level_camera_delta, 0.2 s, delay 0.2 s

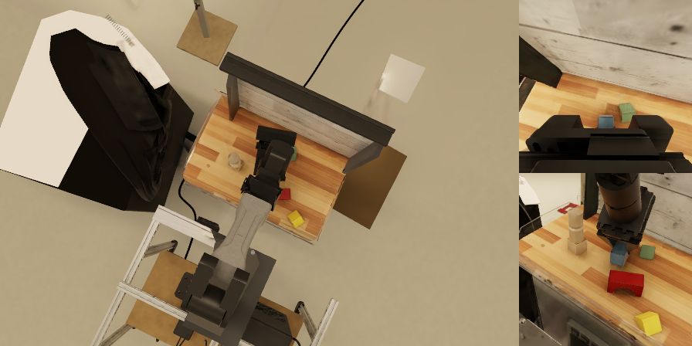R 30 1227 146, 11 82 57, 98 0 -19, 26. Camera 1251, 0 100 10, 100 0 0

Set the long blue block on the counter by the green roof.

R497474499499499500527
